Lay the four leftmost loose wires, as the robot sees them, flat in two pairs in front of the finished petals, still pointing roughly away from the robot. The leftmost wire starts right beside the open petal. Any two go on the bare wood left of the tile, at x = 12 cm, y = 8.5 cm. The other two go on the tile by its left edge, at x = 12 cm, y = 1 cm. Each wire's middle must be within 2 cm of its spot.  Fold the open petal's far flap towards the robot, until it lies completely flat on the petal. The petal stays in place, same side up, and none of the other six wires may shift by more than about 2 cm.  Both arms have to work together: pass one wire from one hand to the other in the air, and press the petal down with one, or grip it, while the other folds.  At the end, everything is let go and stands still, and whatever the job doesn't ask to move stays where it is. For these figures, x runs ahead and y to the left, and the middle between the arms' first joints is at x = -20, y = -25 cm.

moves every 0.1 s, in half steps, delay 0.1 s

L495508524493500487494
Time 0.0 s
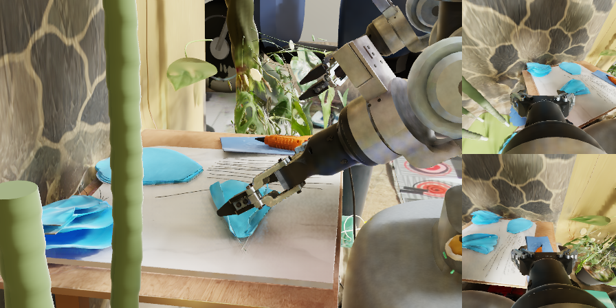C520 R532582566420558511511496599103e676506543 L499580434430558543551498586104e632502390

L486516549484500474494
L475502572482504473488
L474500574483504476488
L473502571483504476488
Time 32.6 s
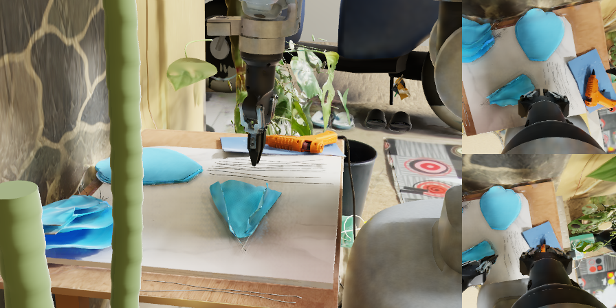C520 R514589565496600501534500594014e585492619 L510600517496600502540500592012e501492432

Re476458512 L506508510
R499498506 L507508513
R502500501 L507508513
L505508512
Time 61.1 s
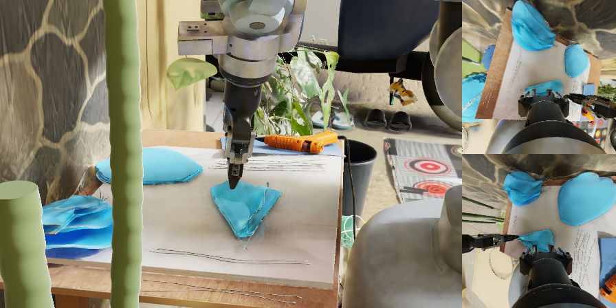C520 R506587504493593464496535593051e547475603 L497587472491595531496469595049e526470374

R500446536515500501540 L472446470486500502540e513488488
R500470522510500503538 L484468487493500501539
R500488504504498502525 L491488500499500502526
R504502500500500500512 L502500501500500500513
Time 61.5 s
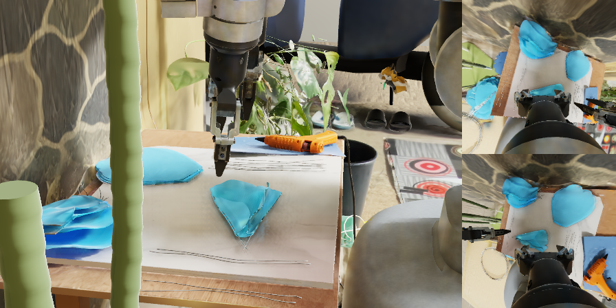C520 R505580509492595471496529596101e547469605 L494580468490596525496474597100e528468372

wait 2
R503504499
R503504499
R502502501
R502502501
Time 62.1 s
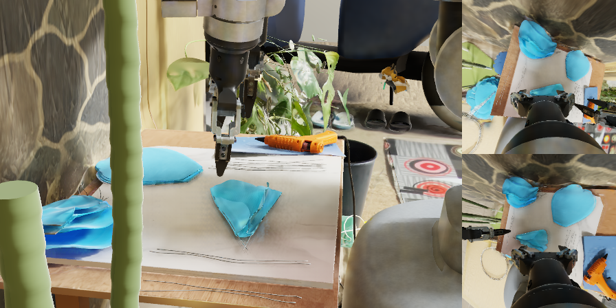C520 R506580509492595471496529596103e547470605 L494580468490596525496474597102e528468372

hold
hold
hold
hold
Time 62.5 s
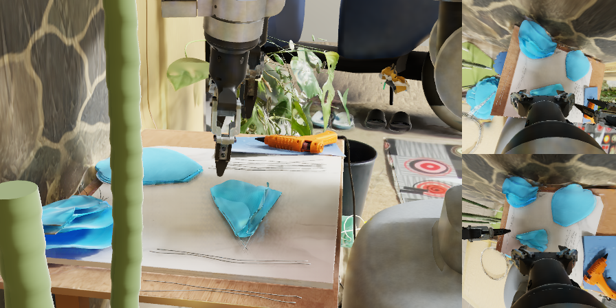C520 R506580509492595471496529596103e547470605 L494580468490596525496474597102e528468372

hold
hold
hold
hold
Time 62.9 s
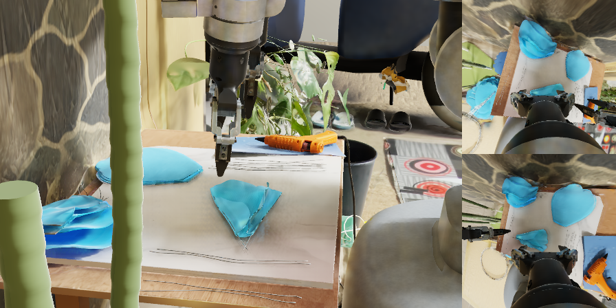C520 R506580509492595471496529596103e547470605 L494580468490596525496474597102e528468372

hold
hold
hold
hold
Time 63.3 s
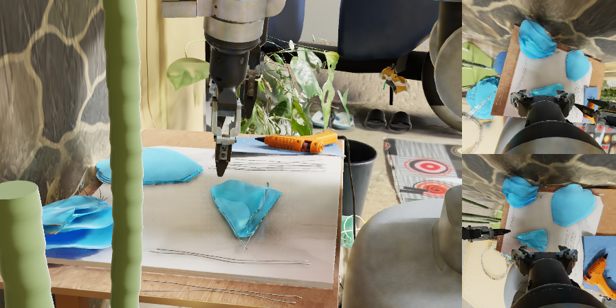C520 R506580509492595471496529596103e547470605 L494580468490596525496474597102e528468372

done
